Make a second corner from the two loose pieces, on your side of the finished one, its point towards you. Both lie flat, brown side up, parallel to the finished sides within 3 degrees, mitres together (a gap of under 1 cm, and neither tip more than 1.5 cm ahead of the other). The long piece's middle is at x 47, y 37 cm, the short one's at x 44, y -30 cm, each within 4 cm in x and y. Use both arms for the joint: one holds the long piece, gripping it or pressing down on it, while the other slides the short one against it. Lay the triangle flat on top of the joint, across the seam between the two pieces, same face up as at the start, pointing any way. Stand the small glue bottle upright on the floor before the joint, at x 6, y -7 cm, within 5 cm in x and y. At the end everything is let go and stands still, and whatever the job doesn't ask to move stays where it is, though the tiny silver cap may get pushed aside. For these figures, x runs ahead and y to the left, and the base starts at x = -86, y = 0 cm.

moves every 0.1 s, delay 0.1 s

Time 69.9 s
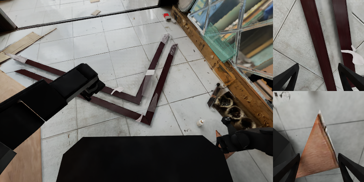C560 R603658267501600495599500515072e637544254 L440651331486598510561501579075e410574275

R472498579505496500490
R468497572504496500490
R465497569504496500490
R457500563504495500490
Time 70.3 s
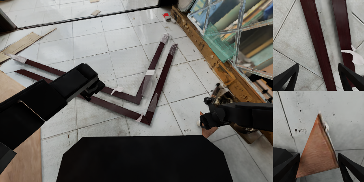C560 R590658292500600496598501522072e628549267 L440651331486598510561501579075e410574275

R453503558504495500490
R448511545503496500490
R448518535503496500490
R445523522502496500490
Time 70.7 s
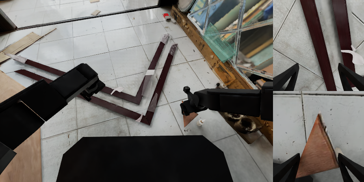C560 R569662309499600498596501529072e612557281 L440651331486598510561501579075e410574275

R444524512501497499490
R440518500501497499490
R438514489500496499490
R436507483499495500490
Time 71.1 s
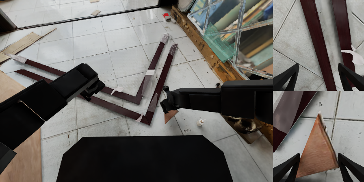C560 R545669314500600501594500534072e593567288 L440651331486598510561501579075e410574275

R435503484500496500490
R446505487500497501490
R456510488499497501490
R481517493
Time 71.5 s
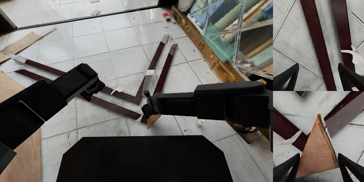C560 R520670308498600500592502539072e576573291 L440651331486598510561501579075e410574275

R495521497
R504521500
R506519501
R504515501
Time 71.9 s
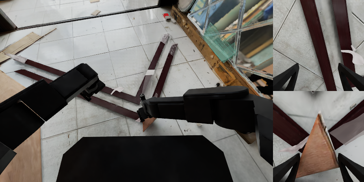C560 R516677306499600499592501539072e569577289 L440651331486598510561501579075e410574275

R502511501
R501508500
R501506500
R502505499
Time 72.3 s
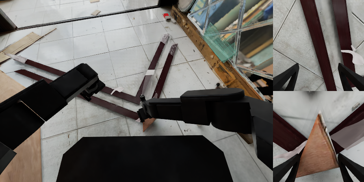C560 R516680307500600499592501539072e567578288 L440651331486598510561501579075e410574275

R503504498
R503504498
R503504498
R503504498
R503504497
R503504498
R503504498
R503502498
R503500497
R502500497500500500514
R501500498500499500512
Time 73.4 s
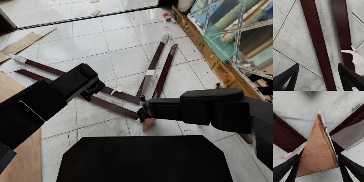C560 R516680307500600500592500539072e567579288 L440651331486598510561501579075e410574275

R501501497500499500510
hold
hold
hold
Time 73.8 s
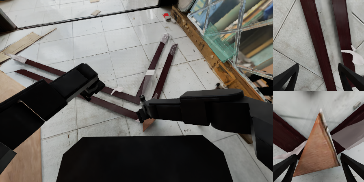C560 R517680306500600500592500539082e567579288 L440651331486598510561501579075e410574275

R501499500500500500517
R501500500500500500517
R502495501500500500510
R501490501
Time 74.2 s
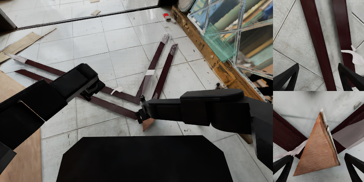C560 R517680306500600500592500539098e568579288 L440651331486598510561501579075e410574275

R503482502
R504475504
R518471507500499500496
R532472505499500500500
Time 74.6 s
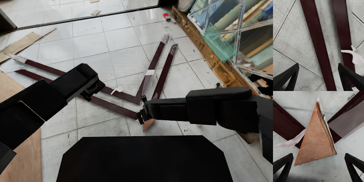C560 R519674304501600498592500539098e574576289 L440651331486598510561501579075e410574275

R552475502498501499490
R562476498496501499493
R565476498496501499489
R563475498496501499493
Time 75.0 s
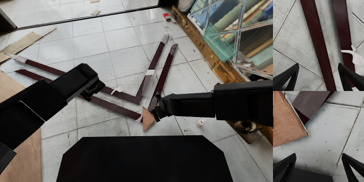C560 R541666303503600494592500538086e592567288 L440651331486598510561501579075e410574275

R561478497496501499492
R563482497496502499500
R566488497496502498500
R569492497496503497500
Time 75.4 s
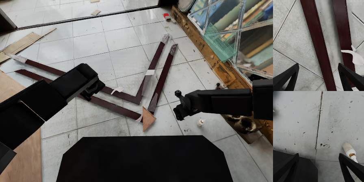C560 R567659300504599487592501538076e611556283 L440651331486598510561501579075e410574275

R563496499496503497500
R560498503497504497500
R545499507499504497500
R532499508500503497500
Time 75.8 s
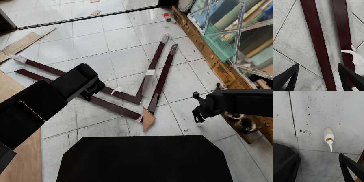C560 R589657296506598481593502537076e622548277 L440651331486598510561501579075e410574275

R514499508
R507498509
R505498509
R505498508
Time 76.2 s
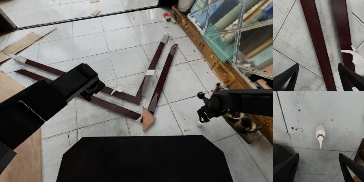C560 R593657297507598480593501537076e623547276 L440651331486598510561501579075e410574275

R503499506
R501500502
hold
hold
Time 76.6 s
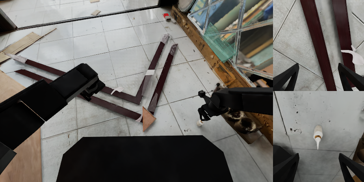C560 R594657298507598481593500536076e623547276 L440651331486598510561501579075e410574275

hold
R500510499
R500520498
R499536493499500500495
R492548486498500500495
R493546485497500500489
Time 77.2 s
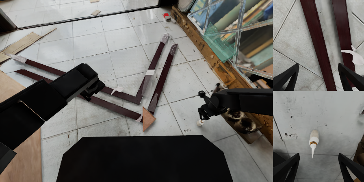C560 R596664300507598483594499535072e621550277 L440651331486598510561501579075e410574275

R496538489498499500492
R500525495499500499489
R498517493499500499494
R495511493
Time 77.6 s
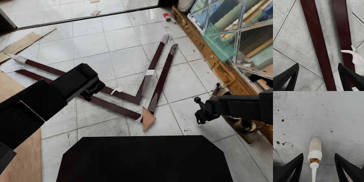C560 R596675298508598482594499535058e614559278 L440651331486598510561501579075e410574275

R493508492
R492507493
R492507493
R492507493
R491507493
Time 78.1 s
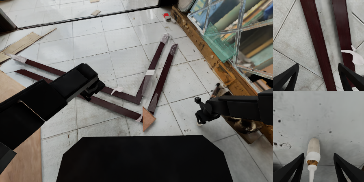C560 R597676298508598482594498534056e614559278 L440651331486598510561501579075e410574275

R493506494
R497503497
hold
hold
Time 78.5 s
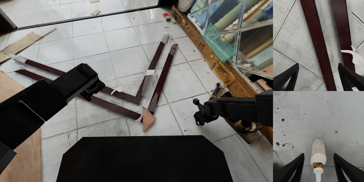C560 R595677296508598481594499535056e613561278 L440651331486598510561501579075e410574275

hold
R500501500500500500495
R500501499499500500495
R500501499500500500490
R500501500500500500490
R500501500500500500490
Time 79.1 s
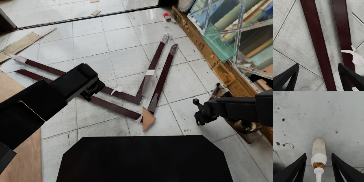C560 R595677296507598481594500535045e613561278 L440651331486598510561501579075e410574275

hold
hold
hold
hold
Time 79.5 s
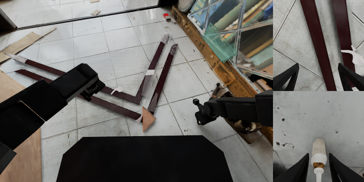C560 R595677296507598481594500535038e613561278 L440651331486598510561501579075e410574275

hold
R500501500500500500495
R500501500500500500495
R500501500500500500490
R500501500500500500490
R500496500500500500490
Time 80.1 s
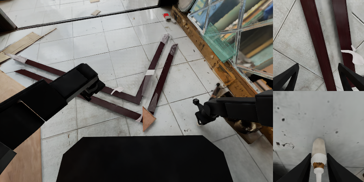C560 R595677296507598481594500535028e613560278 L440651331486598510561501579075e410574275

R500491500500500500490
R492484500500499501495
R489480500500500501495
R471483502501499501495
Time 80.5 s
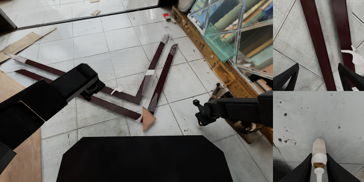C560 R594675294508597479594499534026e614560278 L440651331486598510561501579075e410574275

R456489500502499502505
R442494495501498504500
R435497493500497504500
R435498491499497504500
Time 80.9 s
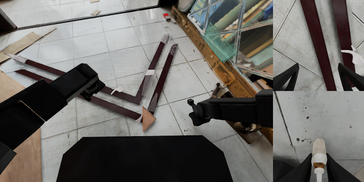C560 R581671293510598481594497533026e612560279 L440651331486598510561501579075e410574275

R438499488499498503500
R441499487499498503500
R439498488499498504500
R440497490499499503500
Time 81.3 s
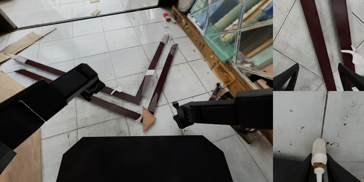C560 R561672289510598481594497535026e602567283 L440651331486598510561501579075e410574275

R440498489499499503500
R440498488499499503500
R442498487499499503500
R449499489499499503500
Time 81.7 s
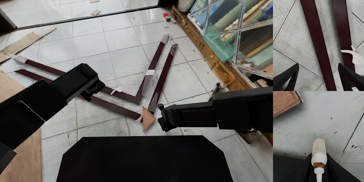C560 R540671286510598481594497535026e589573286 L440651331486598510561501579075e410574275

R457501492
R474505496
R487509500
R497511501
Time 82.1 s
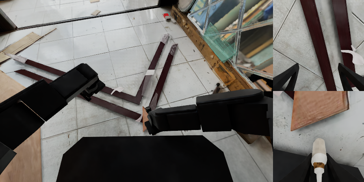C560 R525672282507598481593500537026e578577286 L440651331486598510561501579075e410574275

R499511502
R498509502
R498508502
R498506502
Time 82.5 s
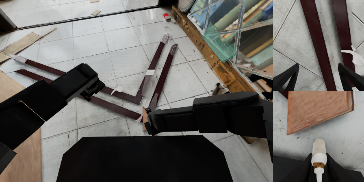C560 R525676282508598480593500536026e577579285 L440651331486598510561501579075e410574275

R497505501
R497502502
R497501501
R497501501
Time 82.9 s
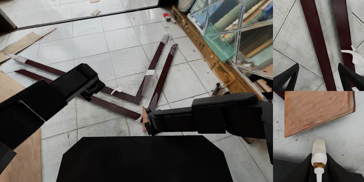C560 R526677282508598480593499536026e576580285 L440651331486598510561501579075e410574275

R497501501
R497501501
R498501501
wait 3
R499501500500500500514
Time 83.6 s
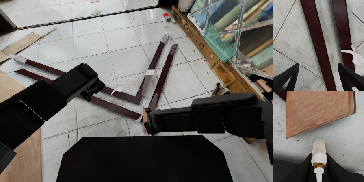C560 R525677282508598480593500536026e576580285 L440651331486598510561501579075e410574275

R499501500500500500512
R500501500500500500508
hold
hold
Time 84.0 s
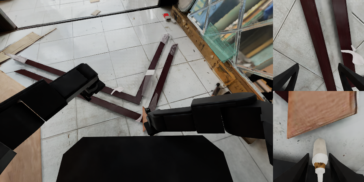C560 R525677282508598480593500536037e575580285 L440651331486598510561501579075e410574275

hold
R501501500500500500518
R501501500500500500518
R501491501500500500516
R501480502500500500507
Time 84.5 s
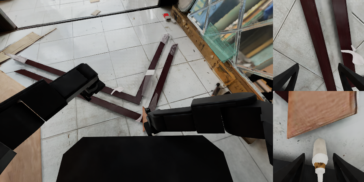C560 R525677282508598480594499535055e576579286 L440651331486598510561501579075e410574275

R498462504500499501514
R499449511502499501511
R502446516503498503514
R506450514502497504509
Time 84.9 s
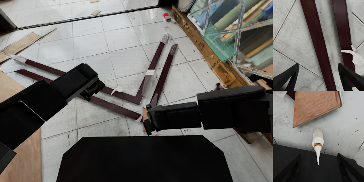C560 R525664283509598480594498534071e580574289 L440651331486598510561501579075e410574275

R524463522505499503507
R538471534508499503500
R550478541510500503500
R554480545511500503500
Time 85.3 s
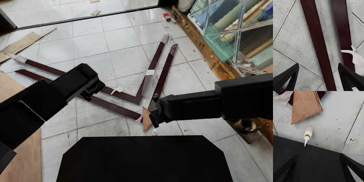C560 R535652291505599485594501535079e593563291 L440651331486598510561501579075e410574275

R548482541510500502500
R543483538509501502500
R529487529507500502500
R524491523506501499500
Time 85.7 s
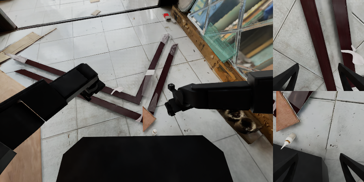C560 R551646304499600495593502536079e607553288 L440651331486598510561501579075e410574275

R513495515504501499500
R506495511503500499500
R505496509
R505496509
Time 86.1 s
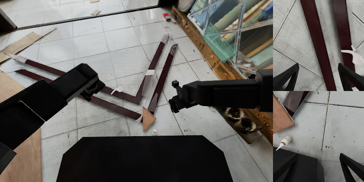C560 R554645307499600497594502535079e610551287 L440651331486598510561501579075e410574275

R505496508
R505496509
R504498506
R504500502
R502501500
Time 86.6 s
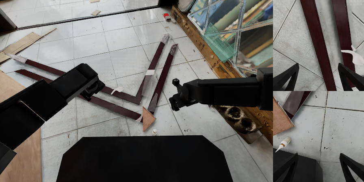C560 R555644309500600499594501535079e610550287 L440651331486598510561501579075e410574275

hold
hold
hold
hold
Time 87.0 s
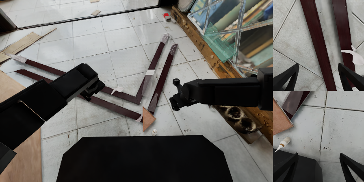C560 R555644309500600499594500535079e611550287 L440651331486598510561501579075e410574275

hold
hold
hold
hold
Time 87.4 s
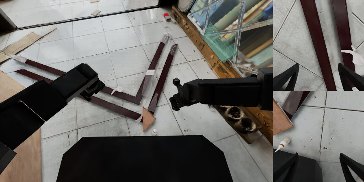C560 R555644309500600499594500535079e611550287 L440651331486598510561501579075e410574275

hold
hold
hold
hold
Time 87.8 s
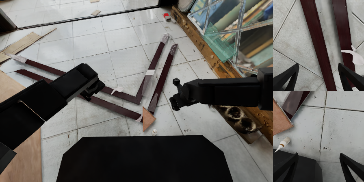C560 R555644309500600499594500535079e611550287 L440651331486598510561501579075e410574275

hold
hold
hold
hold
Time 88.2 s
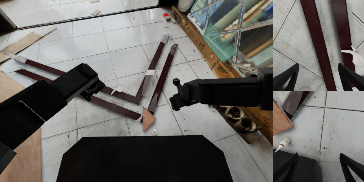C560 R555644309500600499594500535079e611550287 L440651331486598510561501579075e410574275

done
